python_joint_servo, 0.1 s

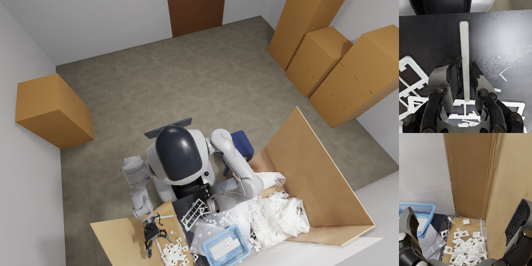R joints -119 -78 102 -143 -70 -7 15, 387 -251 329, 98 18 1, 18 -98 -2, 121. L joints -9 -79 55 -101 100 -34 16, 192 121 5, -34 1 -94, 3 100 0, 11. Camera 377 -35 1479, -43 17 -89, 37 93 0
right.servo_j([-2.080, -1.355, 1.783, -2.489, -1.220, -0.131, 0.263])
right.gripper.move(0.121)
left.servo_j([-0.152, -1.378, 0.962, -1.757, 1.737, -0.595, 0.279])
left.gripper.move(0.011)

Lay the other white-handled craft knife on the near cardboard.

left.servo_j([-0.171, -1.373, 0.952, -1.776, 1.727, -0.607, 0.276])
left.gripper.move(0.000)
